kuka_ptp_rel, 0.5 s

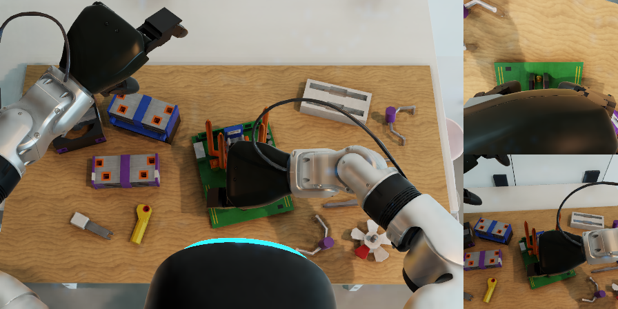R joints -52 -31 62 24 -62 -43 -11, 269 5 54, 0 1 -100, -32 95 1, 43, tips -31 57 136, -31 107 128, -56 40 57. L joints -53 69 -58 8 13 -12 21, 380 130 225, 41 -39 -82, 56 -60 57, 79, tips 11 38 133, 9 130 136, 43 42 57. Camera 0 0 859, 38 4 -92, 9 -100 -1

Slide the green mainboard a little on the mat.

R: PTP_REL {A1 0.12, A2 0.48, A3 0.33, A4 1.05, A5 -0.84, A6 0.18, A7 -1.06}
R: GRIP(48.8)
L: GRIP(83.2)
